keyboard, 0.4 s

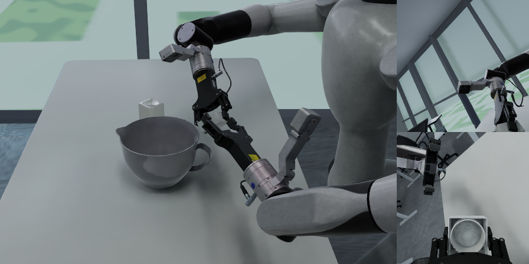R 36 571 1046, 16 45 -88, -77 61 18, 57. L 45 509 921, -47 -28 84, 71 44 55, 68. Camera 806, 0 50 87, 100 0 0

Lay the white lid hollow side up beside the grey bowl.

R> d12 f90 s12 i19 j13 x40 L> a4 r8 s28 k2 e2 l2
